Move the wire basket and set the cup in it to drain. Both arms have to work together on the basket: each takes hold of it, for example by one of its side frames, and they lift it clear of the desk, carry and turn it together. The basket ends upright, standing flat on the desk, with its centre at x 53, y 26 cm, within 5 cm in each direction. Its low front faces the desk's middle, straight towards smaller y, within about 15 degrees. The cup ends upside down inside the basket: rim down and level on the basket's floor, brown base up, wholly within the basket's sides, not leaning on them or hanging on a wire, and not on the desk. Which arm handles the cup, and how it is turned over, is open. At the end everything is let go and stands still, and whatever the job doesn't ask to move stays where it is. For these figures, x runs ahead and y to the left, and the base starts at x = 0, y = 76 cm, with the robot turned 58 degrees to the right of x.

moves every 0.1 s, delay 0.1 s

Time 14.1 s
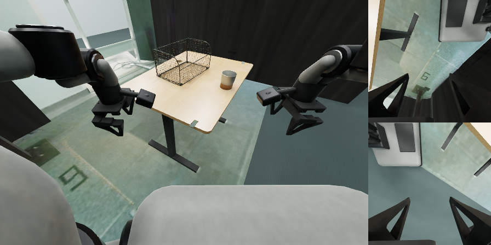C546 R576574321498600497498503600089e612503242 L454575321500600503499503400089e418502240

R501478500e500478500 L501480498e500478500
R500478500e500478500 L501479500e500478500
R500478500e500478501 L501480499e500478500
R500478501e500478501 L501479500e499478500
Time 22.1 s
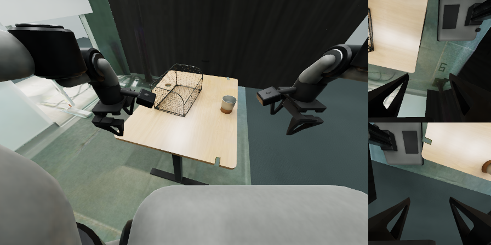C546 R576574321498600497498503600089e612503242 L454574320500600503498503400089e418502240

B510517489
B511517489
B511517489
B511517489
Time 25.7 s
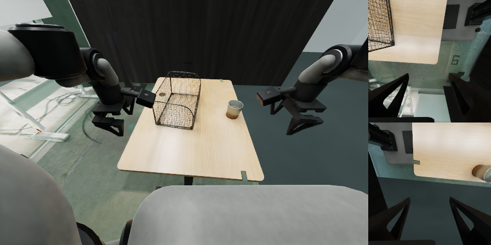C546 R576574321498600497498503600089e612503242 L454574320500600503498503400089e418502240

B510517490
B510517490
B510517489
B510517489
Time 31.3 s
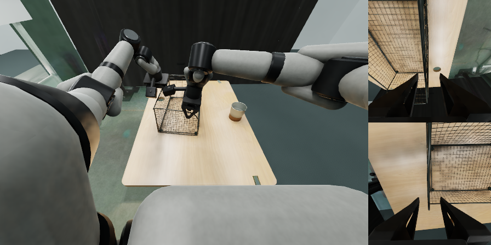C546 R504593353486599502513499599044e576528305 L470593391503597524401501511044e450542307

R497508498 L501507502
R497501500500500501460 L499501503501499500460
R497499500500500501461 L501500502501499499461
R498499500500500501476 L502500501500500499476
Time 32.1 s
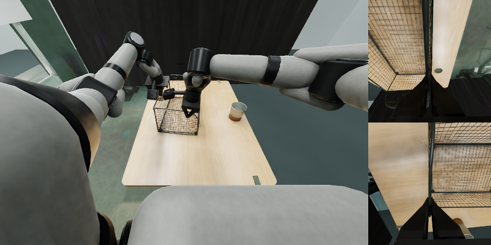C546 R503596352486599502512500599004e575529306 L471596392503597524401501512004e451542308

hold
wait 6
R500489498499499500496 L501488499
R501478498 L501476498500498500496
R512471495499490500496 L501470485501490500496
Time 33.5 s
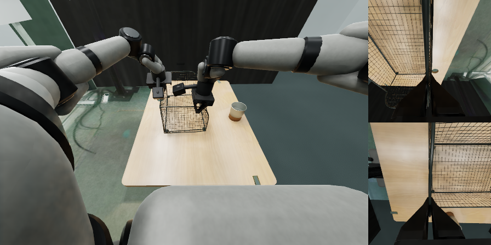C546 R514588349486599498489500599004e585517297 L474588380498597524401500489004e437526297

R530488486501475499496 L505487445501475499496
R530490489501477499496 L510490448501476500496
R528492489500477499496 L512492447500477500496
R526493491500477499496 L515492448500477500496
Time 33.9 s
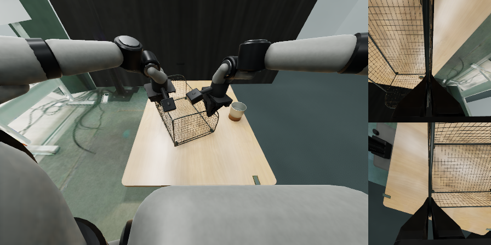C546 R525586343487599494456500590004e596512287 L476586357489597521411500455004e426514280

R525493492500476499496 L516493448500477500496
R522495494499476499496 L518494450500477500496
R520495496499476499496 L519494452501477500496
R516495497500476499496 L520494454501477500496
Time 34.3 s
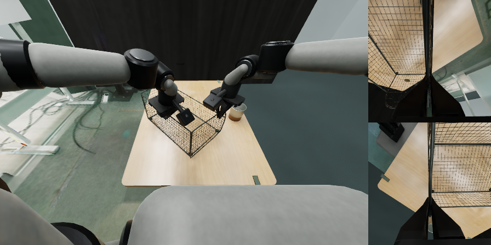C546 R534586340489599490428499570004e601512281 L483586337483597516431500428004e425509274

R516495497499477499496 L522494455500477500496
R512495498499477498496 L524494457500477500496e524483516
R510496499499476498496 L523495459500477501496e530484522
R505499501500476498496 L524495463502478501496
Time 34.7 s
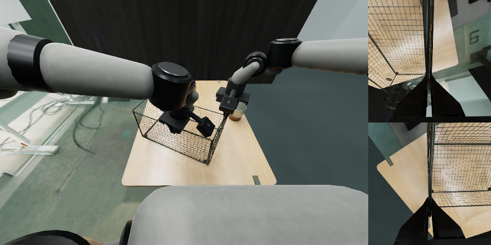C546 R539585339493599488409499542004e602514282 L492585319479597509460500408004e431506279

R505501502500477498496 L525500464501478501496
R502508505500479497496e487505516 L524508473501480500496
R501517508500481497496e484507519 L523516480500482499496
R497519508500486498496 L517521484499484499496e539487514
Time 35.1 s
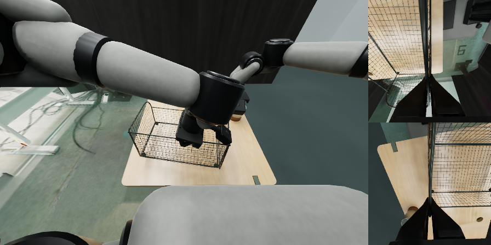C546 R539587340497599486401499513005e600518287 L499587308476597504485501401004e444507291

R498520507501490499495 L517522484500485500496e543479507
R500517504501495500495 L517518488501488499496e540477503
R501513503 L514514493502491499496e534478499
R501504504e496496501 L508505499503495500496e520485498
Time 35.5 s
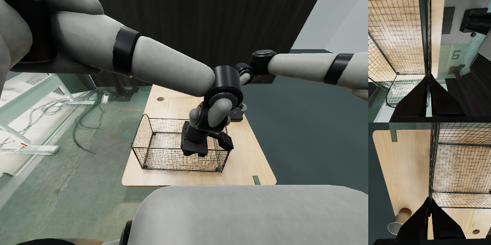C546 R538596341500599486400500500005e596522292 L502595304476597500497499400004e452504293

R500499503e496494501 L503500500
R500497502
R499497502 L499499498
R499498502 L500499498
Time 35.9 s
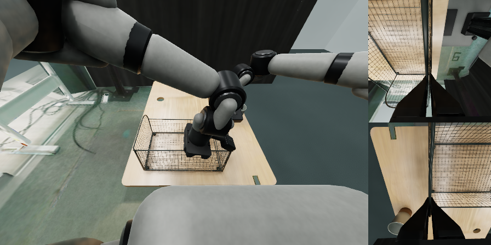C546 R539596342500599486400500501004e596522292 L504596305476597501499501400004e457501293

R499498502 L499499498
R499498501
R500498501
R500498501
R499498501
hold
R500499500500500500522 L500499499499500500522
R500499500500500500522 L500499499499500500522
R500499500500500500518 L500500499500500500518
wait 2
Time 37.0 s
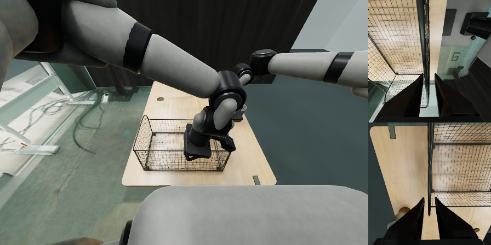C546 R538596342499599487400499501024e596521292 L504596304476597501499501400024e457501293

hold
hold
R501483500 L500494500
R501466500 L500490501
R512454509502504497505 L500484501e503481486
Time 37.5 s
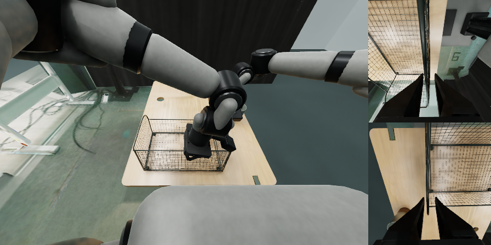C546 R537593341497599486400497501024e596520291 L504595304476597500499500400025e457500292

R526452519505509494505 L499482502e505475482
R543470534508516494512e500477488 L500479504
R553488542509520494510e501487492 L499480502
R555505545509523495513 L499479502e501481481
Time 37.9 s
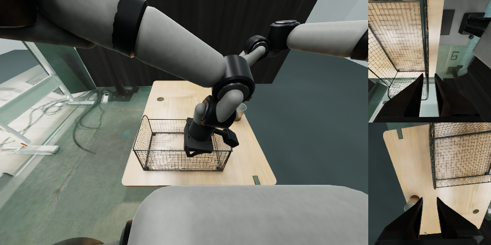C546 R547578351500600494401501515033e595512288 L504589304476597500499500400025e457493287

R551513542508522496508 L498479502e504477477
R545524539508521497505 L500479504501500500518
R541529538509521498500 L500480503501500500518
R532535529507518498500 L500482502501500500522e502485481
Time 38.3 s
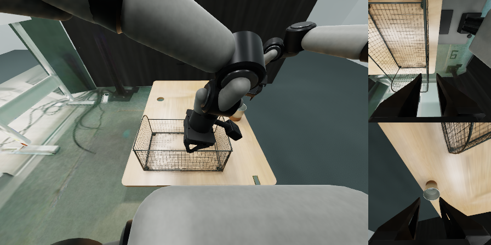C546 R568584369506600506411503545042e596514288 L504581304476597499500499400036e458487280

R527536523505515498500 L498484501501500501513e505483478
R516529517504511499500 L499487503502500500513
R512522514504509499500 L499489504501500500507
R505511508503505500500 L500494503
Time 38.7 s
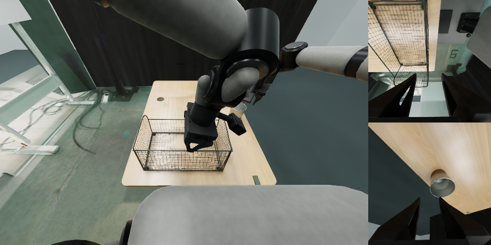C546 R579597377512599512422502563042e597520291 L504576304475597500500500400057e458482274

R500503503 L500497502e503495493
R498500500 L501498502e503495494
L500498502
hold
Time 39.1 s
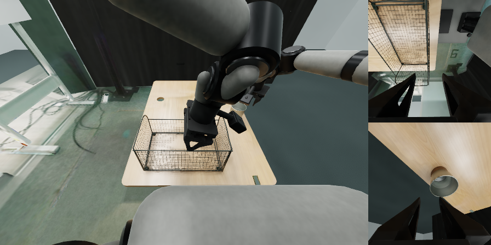C546 R580599379512598513424501565042e596521291 L504574304475597501499501400058e459481272

hold
hold
hold
hold
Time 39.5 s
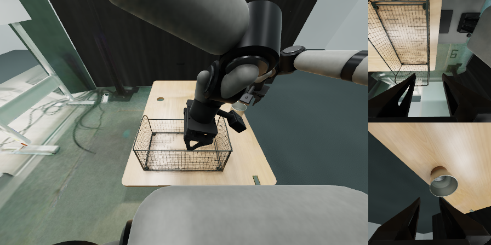C546 R580599379512598513424500565042e596522292 L504574304476597500500500400058e459481272

hold
R498511501
R498522502
R499529502
R501529501
R503523501500500500495
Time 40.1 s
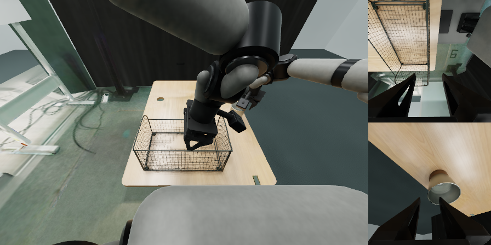C546 R579607379511598513424500565042e596525293 L504574304476597500500500400058e459481272

R502519501500500500495
R502513501500500499494
R501508502
R502503502500500500462
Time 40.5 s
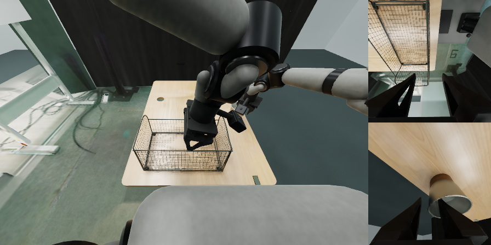C546 R579614380512598513423500564037e595529295 L504574304476597500500500400058e459481272

R503500501500500500463
R503499501500501500478
R502498501
R502498501500500500496
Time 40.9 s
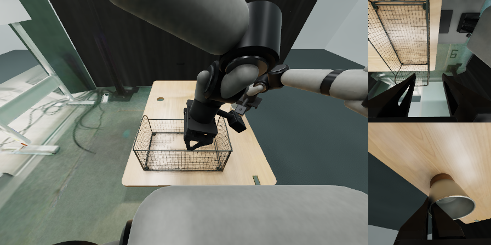C546 R579615380511598513424500565005e595530295 L504574304476597500500500400058e459481272

R502498501500500500495
R501498501
hold
hold
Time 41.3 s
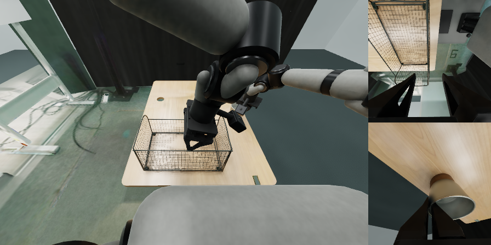C546 R580615380511598513424500565005e595529295 L504574304476597500500500400058e457481272

hold
R500482500 L497498504500500492506
R500466500 L493497509501500484506
R500445500499501505495 L485495515501499476510
R504433499497502509495 L484495516499499472507
R501430494496505517495 L482494518499498470512
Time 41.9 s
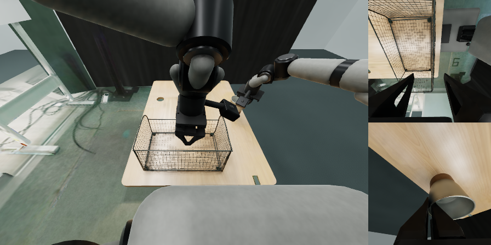C546 R576601381503599513424494564005e596525293 L502573309500600502498502400067e444484264

R497432488494506523495 L483494518499498469508
R485444476493505525495 L482495516499498468512
R475453468493505525495 L481495518499498468508
R461470459493504525495 L479496520499497469510
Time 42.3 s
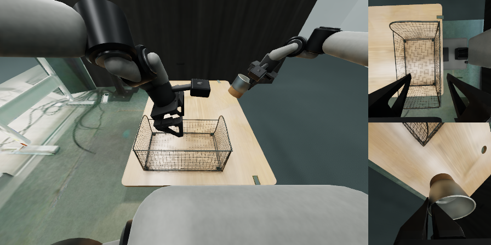C546 R570575376467594510435470570005e600518287 L498569316543590500497502400081e427494250

R457485454492505525495 L480497519499497470507
R451494455494505528495 L481497518498498469500
R451497456494506528495 L482496518497498468500
R451499457494506528495 L483497519497498469500
